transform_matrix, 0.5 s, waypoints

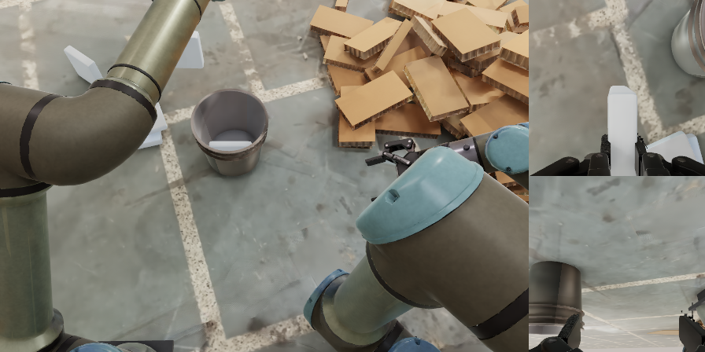R 380 -247 202, 0 84 -54, -100 0 0, 87. L 775 191 238, -1 0 -100, -100 5 1, 22. Camera -4 -18 1017, 44 0 -90, -1 -100 0
right matrix: -0.001 -1.000 0.001 0.380 -0.536 0.001 0.844 -0.247 -0.844 0.001 -0.536 0.202; gripper: 0.087
left matrix: -0.050 -0.999 -0.012 0.775 -0.999 0.050 0.003 0.191 -0.003 0.012 -1.000 0.238; gripper: 0.022

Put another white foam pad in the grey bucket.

left matrix: -0.002 -1.000 -0.008 0.715 -1.000 0.001 0.003 0.152 -0.003 0.008 -1.000 0.294; gripper: 0.000
